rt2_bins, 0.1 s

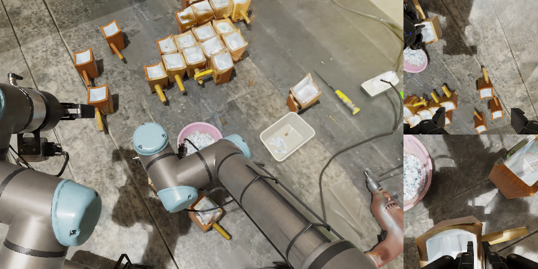R 315 98 133, 0 0 -100, -100 -6 0, 14. L 379 284 443, 50 0 -87, -1 100 0, 88. Camera 29 4 1024, 45 -3 -89, -2 -100 2

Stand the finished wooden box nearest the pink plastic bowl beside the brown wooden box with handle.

0 128 128 128 128 128 128 255 128 128 128 128 128 128 0
